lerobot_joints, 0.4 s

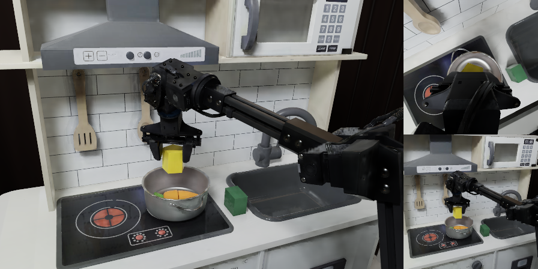R joints 22 16 -25 -17 85 51, 385 107 105, 31 -18 -93, -49 -87 0, 37. Camera -101 287 351, 83 -40 -38, -42 -91 4
{"j1.pos": 22.3, "j2.pos": 16.2, "j3.pos": -24.8, "j4.pos": -16.9, "j5.pos": 85.3, "j6.pos": 51.3, "grip.pos": 72}

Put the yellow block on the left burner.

{"j1.pos": 32.0, "j2.pos": 24.3, "j3.pos": -37.9, "j4.pos": -19.4, "j5.pos": 92.6, "j6.pos": 57.6, "grip.pos": 1}
